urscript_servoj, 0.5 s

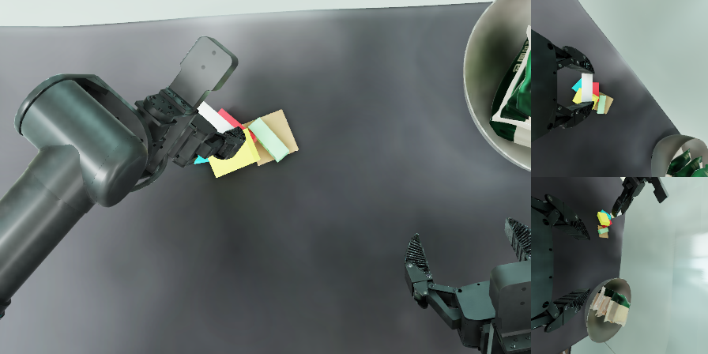R joints 59 -13 -4 -144 -9 25 -2, 268 -235 210, 81 9 -58, 13 -99 2, 105. L joints -30 26 -45 -99 39 72 4, 445 62 108, 32 -30 -90, -69 -73 0, 67. Camera 153 6 1215, 18 -1 -98, -5 -100 0
servoj([1.0317, -0.2297, -0.0632, -2.5176, -0.1604, 0.4374, -0.0307]) # right
rq_move(0) # right
servoj([-0.5164, 0.4563, -0.7833, -1.7249, 0.6814, 1.2529, 0.0716]) # left
rq_move(93) # left

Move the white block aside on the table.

servoj([-0.4843, 0.6260, -0.7983, -1.7764, 0.7285, 1.1573, 0.0145]) # left
rq_move(118) # left
